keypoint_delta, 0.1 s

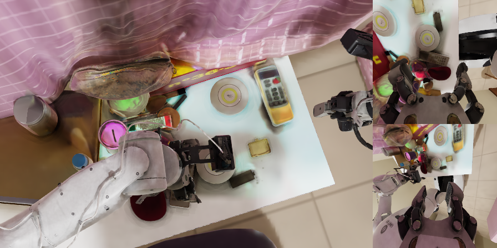R 251 942 219, -48 87 8, 88 48 -2, 49. L 12 1159 140, 37 93 5, 14 0 -99, 107. Camera 1288, 0 98 21, 100 0 0

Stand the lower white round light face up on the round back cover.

R500500500496498500504502499 L491482496502501497500499506
